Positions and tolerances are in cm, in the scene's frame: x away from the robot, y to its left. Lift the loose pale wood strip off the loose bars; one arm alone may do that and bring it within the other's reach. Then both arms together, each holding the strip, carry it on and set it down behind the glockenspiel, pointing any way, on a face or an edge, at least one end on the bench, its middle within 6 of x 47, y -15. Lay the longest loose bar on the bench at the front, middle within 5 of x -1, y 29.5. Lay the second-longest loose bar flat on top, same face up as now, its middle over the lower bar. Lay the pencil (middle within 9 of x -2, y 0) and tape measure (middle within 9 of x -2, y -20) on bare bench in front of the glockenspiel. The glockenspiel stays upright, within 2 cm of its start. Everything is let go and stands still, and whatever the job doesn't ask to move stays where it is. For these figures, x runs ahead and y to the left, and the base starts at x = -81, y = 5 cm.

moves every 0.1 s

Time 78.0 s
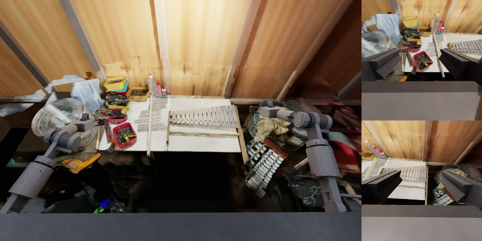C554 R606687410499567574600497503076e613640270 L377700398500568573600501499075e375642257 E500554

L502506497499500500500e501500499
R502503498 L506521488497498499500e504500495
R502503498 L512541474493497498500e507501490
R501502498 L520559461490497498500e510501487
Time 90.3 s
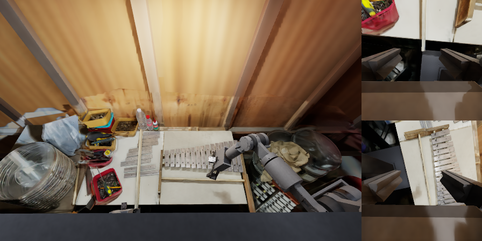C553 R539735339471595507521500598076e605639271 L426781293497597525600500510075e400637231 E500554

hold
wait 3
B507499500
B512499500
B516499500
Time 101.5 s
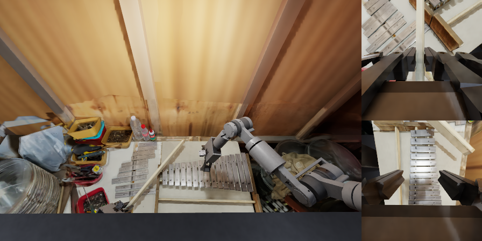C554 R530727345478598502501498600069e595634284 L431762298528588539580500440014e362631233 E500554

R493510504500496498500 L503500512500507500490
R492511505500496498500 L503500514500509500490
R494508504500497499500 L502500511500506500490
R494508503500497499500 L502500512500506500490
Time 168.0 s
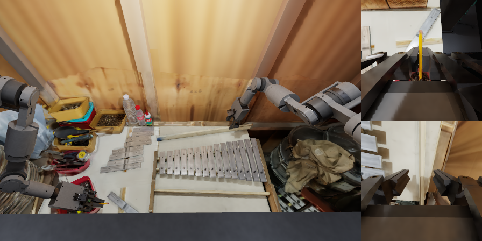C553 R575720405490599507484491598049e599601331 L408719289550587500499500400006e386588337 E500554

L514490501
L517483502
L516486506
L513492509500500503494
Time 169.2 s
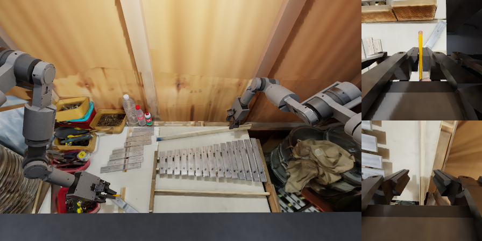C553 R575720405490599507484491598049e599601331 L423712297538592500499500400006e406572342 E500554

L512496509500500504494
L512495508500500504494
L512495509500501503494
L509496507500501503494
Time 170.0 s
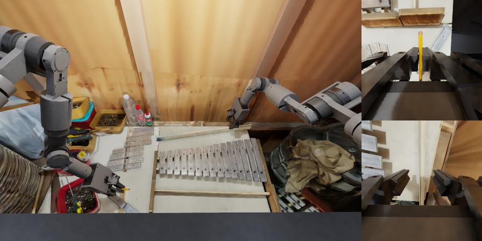C553 R575720405490599507484491598049e599601331 L432708303528596500499500400006e422560340 E500554

L511496509500500504494
L510496508500500503494
L509496507500500503494
L506498504
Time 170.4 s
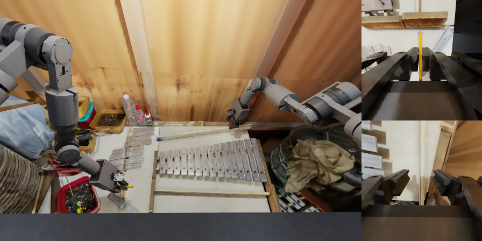C553 R575720405490599507484491598049e599601331 L435707305524597499499500400006e426554339 E500554

L505498504501500501494
L506498505501500502494
L507497505500500502494e503491499
L506497505500501502494e500491500
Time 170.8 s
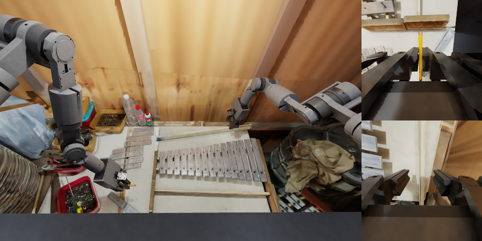C553 R575720405490599507484491598049e599601331 L438707307521598500499500400006e429552338 E500554

L505498505
L505498504500500502494
L504498503
L504498503
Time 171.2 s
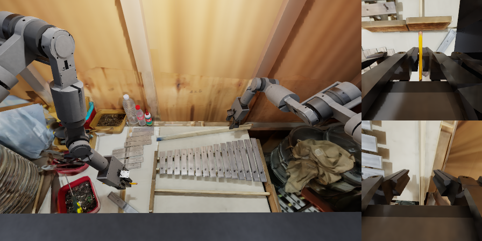C553 R575720405490599507484491598049e599601331 L439706309519598500499500400006e430549337 E500554

L504498503500500501494
L504498503
L503498502500500501494
L502499502
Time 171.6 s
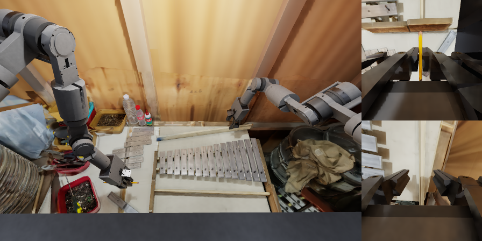C553 R575720405490599507484491598049e599601331 L441705309517598500499500400006e432548337 E500554

L503499502500500501494
L503499502
L503498502500500501494
L503498503
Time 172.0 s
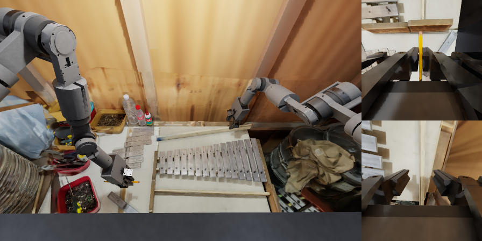C553 R575720405490599507484491598049e599601331 L442705310516599500499500400006e433547336 E500554

L503499503500500501494
L503499502
L503498502501500501494
L502498502
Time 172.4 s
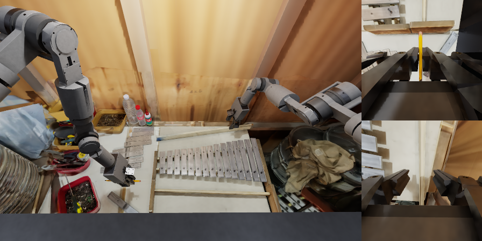C553 R575720405490599507484491598049e599601331 L443705311515599500498500400006e434546335 E500554

L501499501e497498502
Le494499503
hold
hold
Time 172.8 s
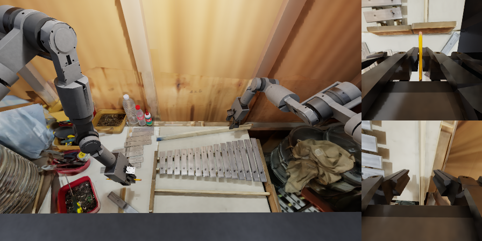C553 R575720405490599507484491598049e599601331 L444704312515599501498502400006e434545335 E500554

hold
L503500500e500499500
L510502500500501499494e500502500
L519504498501502497494e501506499
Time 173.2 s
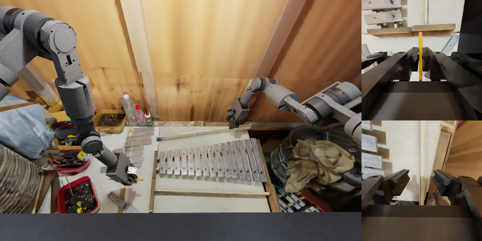C553 R575720405490599507484491598049e599601331 L446705312516599501498502400006e434546335 E500554

L528505497501503495494e501509499
L536506496502504493494e501513499
L544507496503505492494e502516498
L550507493503504492494e502519497
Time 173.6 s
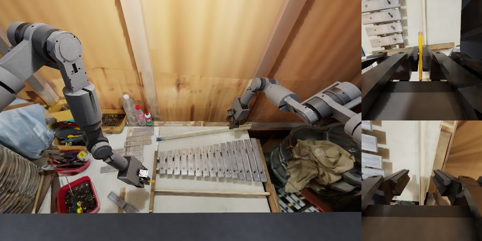C553 R575720405490599507484491598049e599601331 L463707311526596504491506401006e435552335 E500554

L555506494504503491494e502521497
L557504494504502490494e501523496
L559502494505503490494e501525495
L559501495506502491494e501526494
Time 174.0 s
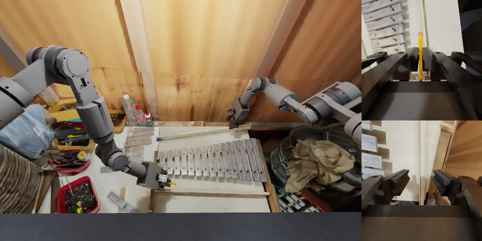C553 R575720405490599507484491598049e599601331 L488709310540591510487516402006e435561333 E500554

L556500496505500492494e501527493
L553498498505498494494e500528492
L548497499505497495494e499529491
L541499499504496497494e499529490
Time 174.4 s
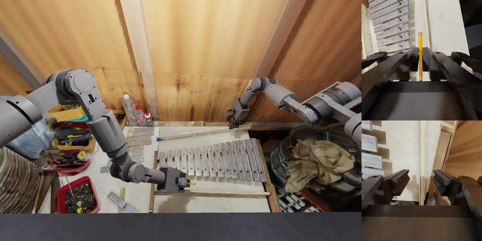C553 R575720405490599507484491598049e599601331 L510708310548586518490526404006e435573329 E500554

L534501500504495499494e499529488
L526502500502494501494e499529487
L518504498501494503494e497528487
L510508496499494505494e497528486
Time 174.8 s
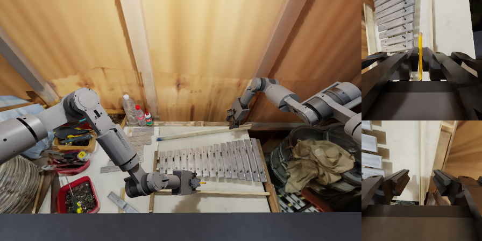C553 R575720405490599507484491598049e599601331 L521709311544586525496530405006e435585324 E500554

L502511492497494507494e497527485
L497512489496494508494e497525485
L493514484494496509494e497524485
L489515480492497509494e497522485
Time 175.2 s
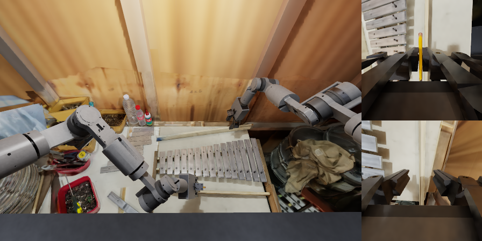C553 R575720405490599507484491598049e599601331 L519714306532592522498524403006e434595318 E500554

L487514477491497509494e496520486
L486513475491498509494e497518486
L486511473491498508494e497516487
L487509473491499506494e497514489
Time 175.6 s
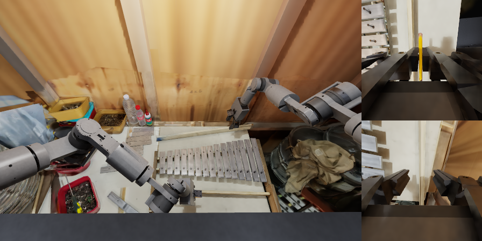C553 R575720405490599507484491598049e599601331 L514719296520597510498511401006e433603313 E500554

L489508476491500505494e497511491
L491506481493500504494e498509492
L493503485495499503494e499507494
L496502490497500502494e500504496
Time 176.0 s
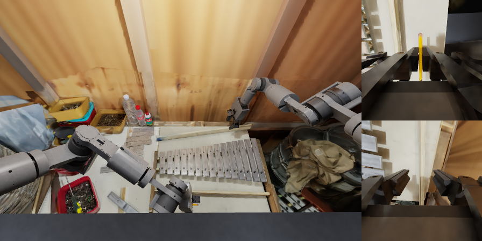C553 R575720405490599507484491598049e599601331 L511721289515599502498502400006e432606310 E500554

L498501496e500501498
hold
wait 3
L500505500
L500511500
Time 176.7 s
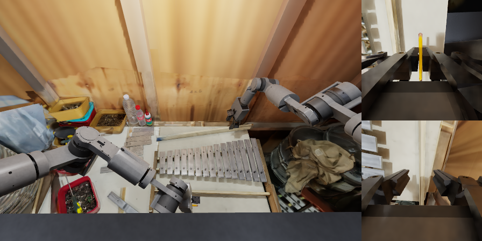C553 R575720405490599507484491598049e599601331 L510723289514599501498502400006e432607309 E500554

L500514500
L500510499
L500509499
L500512499
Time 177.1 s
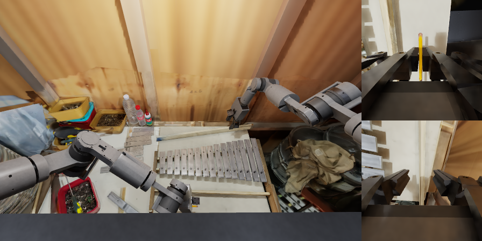C553 R575720405490599507484491598049e599601331 L511728289514599501498502400006e432609307 E500554

L499514499
L500510499
L500509500
L500512500
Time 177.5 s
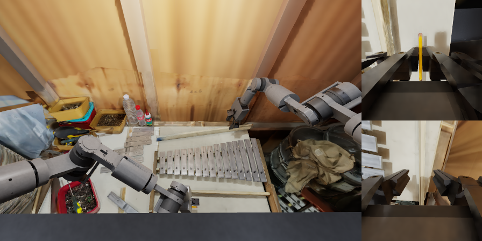C553 R575720405490599507484491598049e599601331 L510733289514599501498502400006e433611304 E500554

L499514499
L500509498
L500509499
L500512500
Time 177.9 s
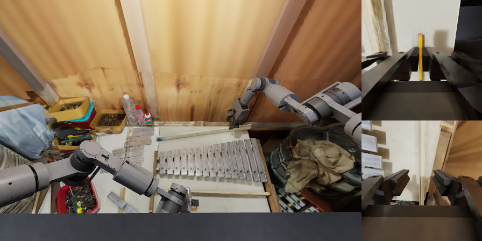C553 R575720405490599507484491598049e599601331 L510738289514599501497502400006e434612301 E500554

L500509499
L500505499
L500503499500500500520
L500501499500500500520
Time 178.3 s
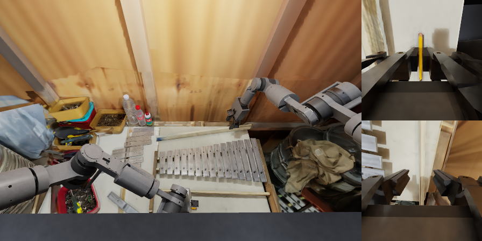C553 R575720405490599507484491598049e599601331 L510740289514599501498501400014e435613299 E500554

L500500500500500500518
L500500500500500500506
hold
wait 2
L499487500
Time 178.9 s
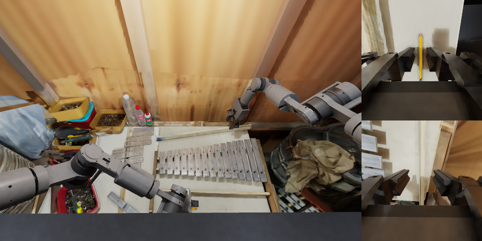C553 R575720405490599507484491598049e599601331 L510739287514599501497501400024e434613300 E500554

L499476500
L493465504500499502510
L488458509500498503510
L485456510500498503518e486486524
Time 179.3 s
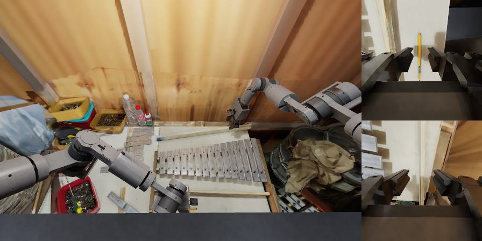C553 R575720405490599507484491598049e599601331 L507725288511599500499500400034e431608309 E500554

L483457510500497504513e487486522
L483458509500497504519
L483457510500497504513
L483457510500497504518
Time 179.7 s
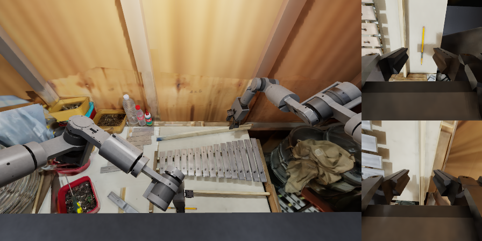C553 R575720405490599507484491598049e599601331 L499707291505600500504500400054e427601317 E500554

L483457510501498504513
L483457509501498504519
L483456509500497503513
L491474506500498502509
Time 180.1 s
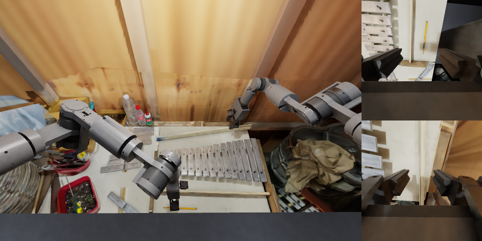C553 R575720405490599507484491598049e599601331 L493690295500600501508501400072e425594324 E500554

L498493503
hold
hold
hold
L501500498499500499500e498501500
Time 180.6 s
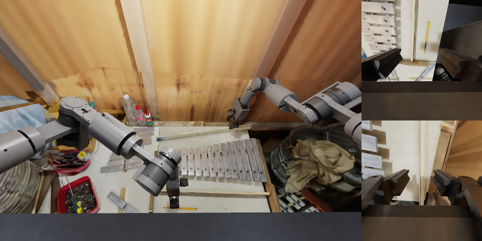C553 R575720405490599507484491598049e599601331 L493689296500600501508501400072e424593325 E500554

L505500493496500497500e493506499
L511499486493499495500e488514496
L516498482489497492500e482520494
L519497480486496489500e474526491
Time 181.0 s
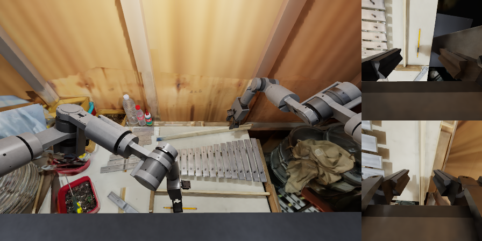C553 R575720405490599507484491598049e599601331 L498688289510599489509488401072e418599323 E500554

L521495482485495487500e469531487
L522494487485493485500e464534482
L521493496485490484500e459536477
L516493508486488483500e455537471
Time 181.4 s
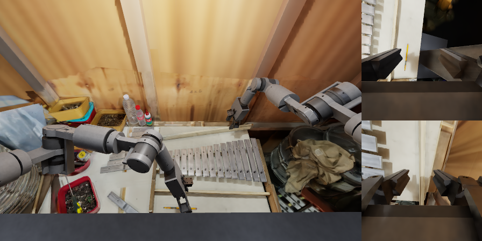C553 R575720405490599507484491598049e599601331 L508685286535589471513464407072e402613315 E500554

L508496520488486482500e450536465
L497501533490483483500e446534458
L483508546493480485500e445530453
L466516555497479487500e443524448
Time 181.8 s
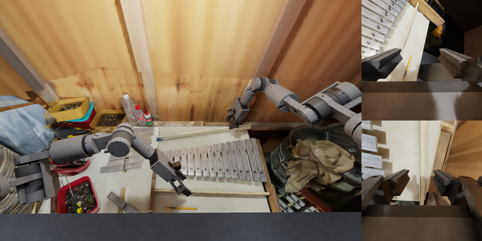C553 R574720405490599507484491598049e599601331 L505685302563573474524450417072e380626297 E500554

L446524561500478490500e442518443
L426531563503476494500e443511440
L408536561506476498500e444503438
L391538555508478502500e448496438
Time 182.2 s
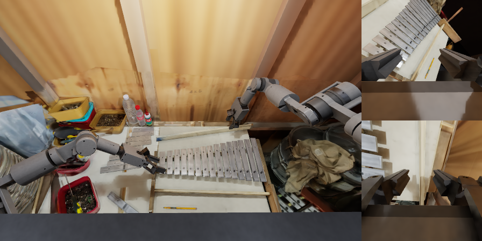C553 R574720405490599507484491598049e599601331 L472698329573568502546453424072e357630272 E500554

L377537546509479505500e451490440
L368534536509481509500e455484443
L365528526509483512500e460480447
L367519517510486513500e464477451
